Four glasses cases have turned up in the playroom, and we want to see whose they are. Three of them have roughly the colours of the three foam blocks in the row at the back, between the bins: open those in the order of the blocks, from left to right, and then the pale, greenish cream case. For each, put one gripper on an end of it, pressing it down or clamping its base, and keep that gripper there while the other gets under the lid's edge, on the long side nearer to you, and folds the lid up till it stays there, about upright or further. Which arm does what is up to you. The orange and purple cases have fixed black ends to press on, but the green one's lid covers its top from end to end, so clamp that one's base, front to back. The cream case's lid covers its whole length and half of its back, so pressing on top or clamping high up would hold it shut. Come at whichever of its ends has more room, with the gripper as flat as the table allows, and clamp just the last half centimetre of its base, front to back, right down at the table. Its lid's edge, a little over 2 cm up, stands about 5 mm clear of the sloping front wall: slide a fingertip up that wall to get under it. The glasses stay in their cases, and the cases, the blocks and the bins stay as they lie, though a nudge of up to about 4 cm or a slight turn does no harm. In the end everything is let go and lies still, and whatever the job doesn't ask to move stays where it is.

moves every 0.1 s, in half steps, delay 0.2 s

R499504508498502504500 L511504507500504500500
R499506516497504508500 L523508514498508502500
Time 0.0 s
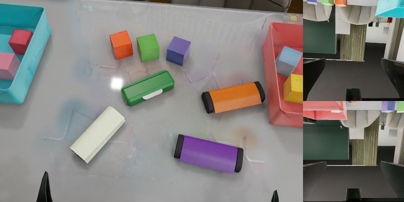C561 R566632275510509599400500510097 L439631286509508599401507509098

R498508530497508516500 L540514527498514504491
R497510540498510522500 L551514539500518504491
R497502538500510522500 L549508537504516504494
R497498538502510522500 L553502536508518503483
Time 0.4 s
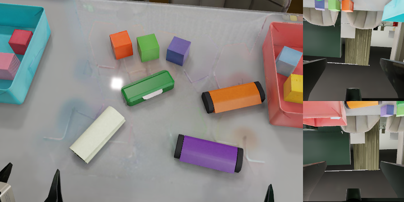C561 R565636279511516598401495512097 L445635289517514598401506516092

R495498544502510524500 L557506540508520503484
R495498548502510526500 L559506542506520504492
R493498549502510526500 L561498542508522501484
R493500549500512526500 L563502544506522502484
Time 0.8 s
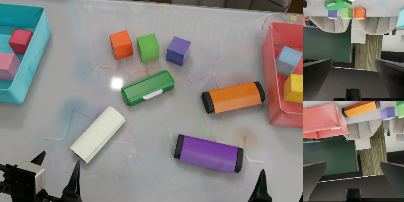C561 R564640286514523596403483518097 L455641296528518594404504528074

R493504547498512526500 L563510542502524504491
R495506546498512526500 L563512540502524504483
R493510547496510526500 L563516540500524506484
R493512547496510526500 L563520538500524506492
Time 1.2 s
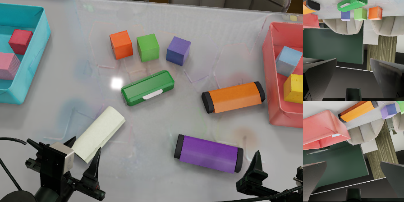C561 R563643295516529594408469525097 L467643304541518590409502541055

R491514547496510526500 L563524538498524506483
R491518547494510526500 L563526536498524504484
R493516547494510524500 L563526536496524506492
R493518545492510525500 L563528536496524506483
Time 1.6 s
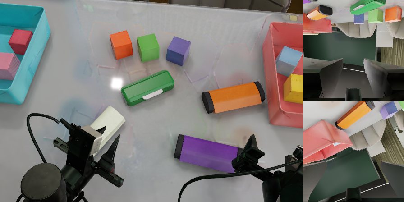C561 R562646303517535592416456532097 L479647312553521582416500554033

R491522545492510525500 L563532536496524506484
R491524545492510525500 L560536532494522506492
R491524545492510525500 L560536532494524506486
R493522545492510527500 L560536534495524508487
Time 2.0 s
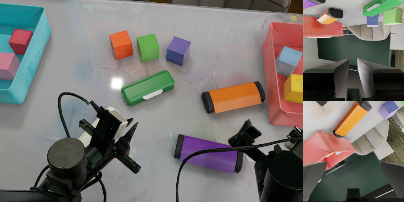C561 R560650312516542589425446539097 L491652320563524574424499565014

R493524543490510525500 L560538532493524509500
R491526543490508525500 L560540530493524509500
R491526543490508525500 L560542532492524507500
R493526543492510525500 L560542532492524507500
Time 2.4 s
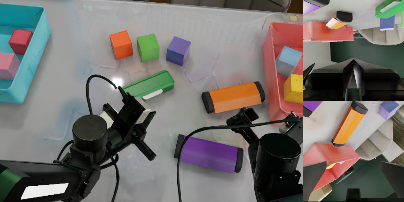C561 R559654321514549586437438547097 L503656328572527563434498576000

R491526543492510525500 L560542530492524507500
R491528543490510525500 L560544530495524508500
R491528543490510525500 L558544528495524508500
R493530543490510525500 L558546528493524509500
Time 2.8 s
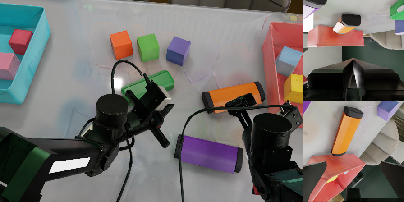C561 R557657328512555583449432552097 L513661335579531553444498583000

R493532543490510525500 L558548528492526507500
R493532543490510525500 L556550526492524507500
R491532541490508523500 L554550524491524509500
R492530535489508521500 L548546521493522509500
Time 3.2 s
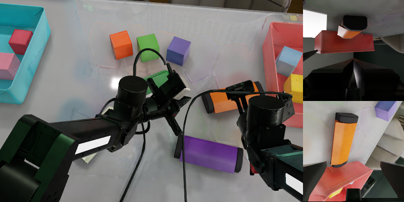C561 R556662338507561579465428559097 L526667344585535540458498591000

R494528528491506517500 L539544513492518507500
R496524522493506515500 L529542508492514505500
R497522518495506510500 L524538504494512504500
R497520516495504508500 L518534505494510502500
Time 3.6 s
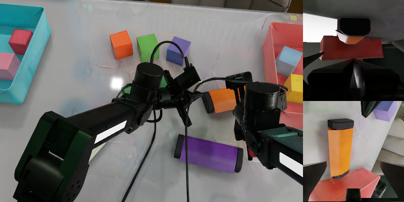C561 R554666344502566576476427564097 L535672349588539529469499595000

R499520514494504506500 L514532501494510502500
R499520510494502506500 L510532499494508502500
R499520508496502504500 L510532497496508502500
R499518508496502504500 L510530499496506502500
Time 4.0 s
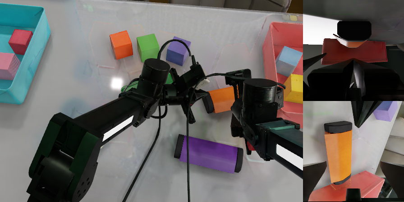C561 R554668347500567574482427566097 L538674351588540524473500596000

R499518510496504504500 L510530497496506502500
R501516510 L508528497496506502500
R500514504 L506524494496506502500
R502510502 L501522492
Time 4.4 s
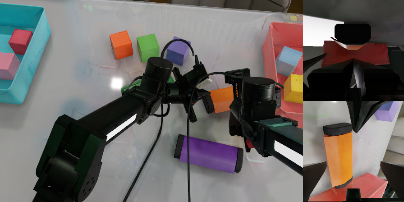C561 R553670348499568573485427567097 L540676353589541522476500597000

R502508502 L499522492
R502508502 L499520492
R500510500 L500522494
R500508500 L500520494
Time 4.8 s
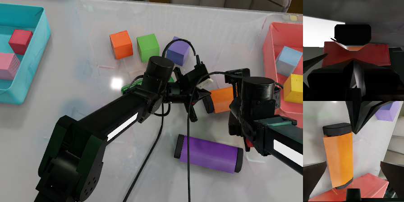C561 R553671349499568573485428567097 L541677353589541521477500597000

R500504500 L500516494
L500506498
hold
hold
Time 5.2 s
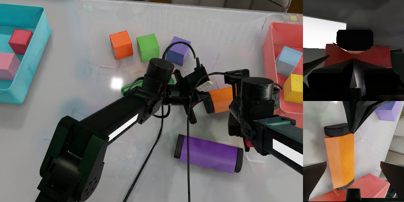C561 R553672349499569573485428568097 L541679352589542520478502597000

hold
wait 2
R496510500500498502500 L498502502502498498500
R494520502 L496504504
R494532502 L496510506
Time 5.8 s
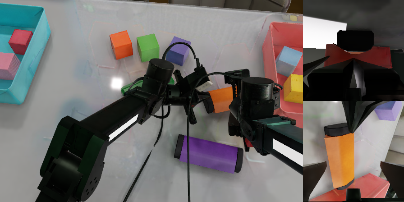C561 R553672349500569572485428568097 L541679352589542520478501598000

R494540504 L498514504
R493530509 L500518502
R493520513 L500518500
R491504521 L498518500498498502500
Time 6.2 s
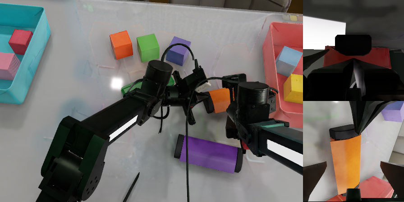C561 R553679349499569572486429569097 L540681352589541520477501597000

R492498525 L496526498496498504500
R491498521 L494524496494496504500
R493500513 L494524496494496504500
R496492504 L494524496494496506500
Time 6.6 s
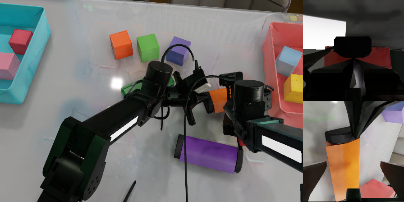C561 R552680353499568573486428568097 L541682353590540520478500598000

R498482500 L494524496492496507500
R498474502 L494524496492496507500
R498464506 L494524496494496506500
R497456512 L494520496494496506500
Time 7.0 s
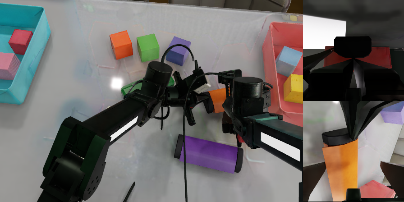C561 R552679354499570572485429569097 L541682353590540520478500598000

R495446518 L494520498494496504500
R492442529506500500500 L494520498494496504500
R491440539508500499500 L496518498496498504500
R487446545506498502500 L496516498496498504500
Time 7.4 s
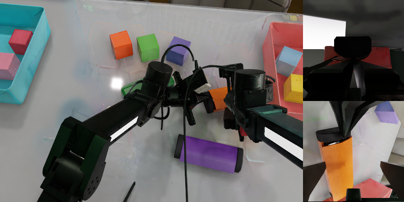C561 R551675355499571570485430570097 L541682353590540520478500598000

R487456547 L496516498
R487476547 L496516498
R485486549 L496514498
R485494545 L496514498
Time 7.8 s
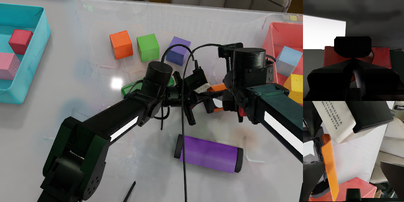C561 R549664365499568573485428567097 L541682353589540520478500597000

R487500541 L496514498
R490504531 L496514498
R494504522 L496514498
R495502514 L496514498
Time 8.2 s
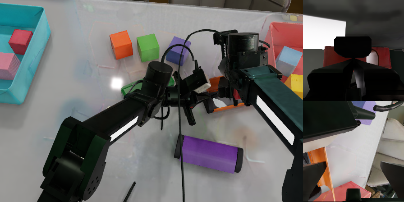C561 R547663373499569572485428568097 L541682353589540520478500597000

R497500508 L496514498
R499494492 L496514498
R503490480 L496514498
R503488484 L496514498
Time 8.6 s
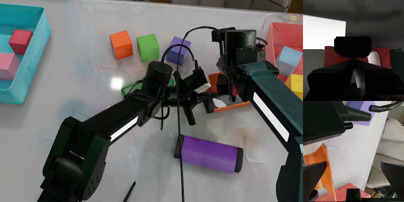C561 R547664375498569572485429568097 L541682353589540520478500597000

R501480492 L496514498
R503482490 L496514498
R503484486 L496514498
R503484488 L496514498
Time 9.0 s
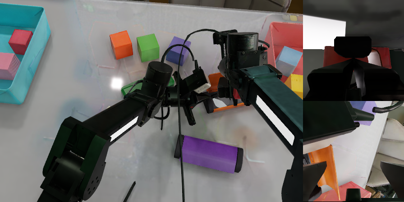C561 R547663372498569572485429568097 L541682353589540520478500597000

R503484490 L496514498
R505484490 L496514498
R505484490 L496514498
R504488496 L496514498
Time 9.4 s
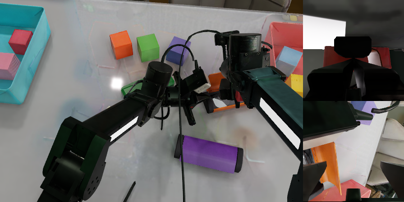C561 R548661369498569572485429568097 L541682353589540520478500597000

R502492500 L496514498
R502496500 L496514498
R502496500 L496514498
R502496500 L496514498
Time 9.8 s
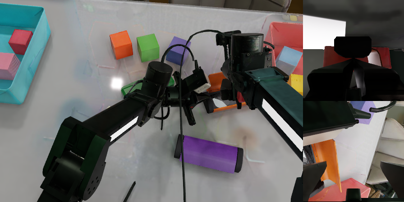C561 R548659368499569572485428568097 L541682353589540520478500597000

L496514498
L496514498
L496514498
L496514498
L496514498
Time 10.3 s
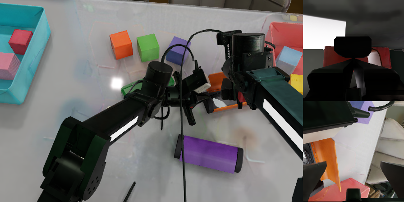C561 R548659368498569573485428568097 L541682353589540520478500597000

L496514498
L496514498
L496514498
R493492490502498502500 L492490501
R487484481502494502500 L490466503500498502500
R464478478507486508500 L464460504499494508500
R444478476509478511500 L443452510501492512500
R451486483507480510500 L457436517508496503500
R449492489507480510500 L462418525516498501514
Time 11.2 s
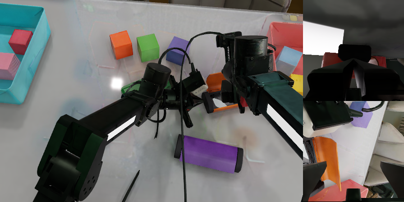C561 R545656365492567574484426565097 L534685351583551521472506596000

R445494490509478511500 L455426521514498503507
R445496490507478512500 L459436517510500503500
R441496490509476513500 L451438523510498505523
R439498492511476513500 L445440524509498507526
